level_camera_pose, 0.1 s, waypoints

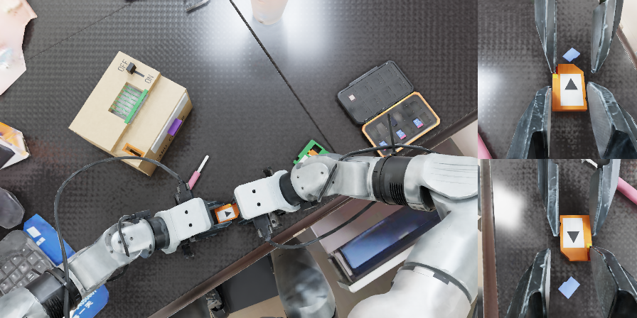R -7 697 55, -71 66 -25, -33 0 94, 29. L -37 700 50, 80 53 28, 33 -1 -94, 25. Camera 720, -1 98 20, 100 1 0
R498674264429566475467500594029 L491675263580553528533499406025

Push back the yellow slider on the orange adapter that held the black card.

R496674263428564474467500594030 L491675263580554528534499406000
